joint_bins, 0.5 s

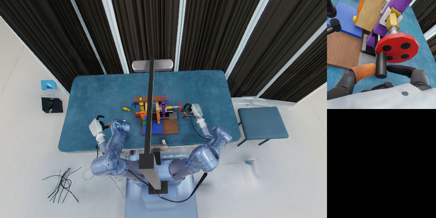R joints 38 -98 -11 -56 -69 89 38, 437 -202 131, 25 87 -43, 87 0 50, 17, tips 4 103 106, -8 119 132, -13 79 74, -29 85 66, -47 88 59. L joints -83 -118 53 -118 -46 114 -90, 352 346 189, 69 -53 -50, 70 68 24, 53, tips 0 94 122, 14 142 136, 23 76 91, 36 82 75, 55 87 71. Camera -157 -29 1265, 47 -2 -88, -5 -100 -1

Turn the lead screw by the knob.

129 137 128 109 128 132 119 0 128 128 128 128 128 128 128 128 128 128 128 128 128 128 128 128 128 128 128 128 128 128 138 128 128 128 128 128 128 128 128 128 128 128 128 128 128 128
